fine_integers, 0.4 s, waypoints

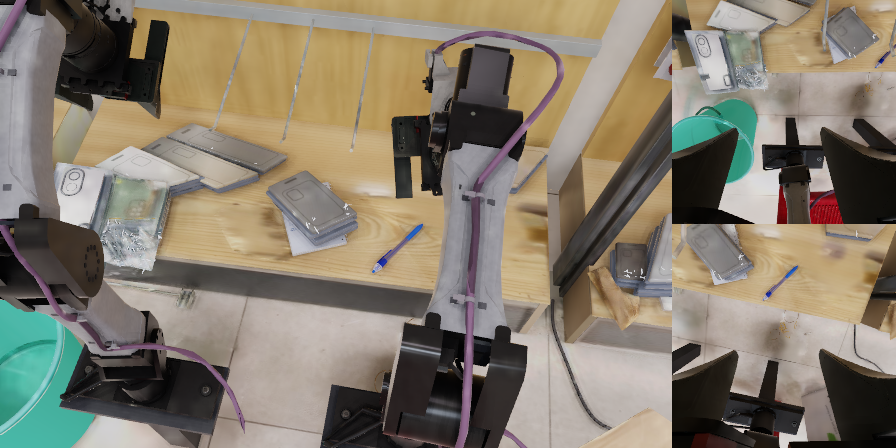R 276 -180 342, 52 15 -84, 24 -97 -2, 87. L 269 236 439, 45 2 -89, 3 -100 0, 87. Camera -210 -123 1012, 51 9 -85, 17 -99 0
27647,-17961,34234,-29125,-3505,-8498,8700,26905,23585,43887,-30471,-364,-7207,8700

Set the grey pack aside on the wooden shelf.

27279,-8693,20778,-25403,-9032,-10715,8700,26906,23584,43888,-30470,-364,-7208,8700
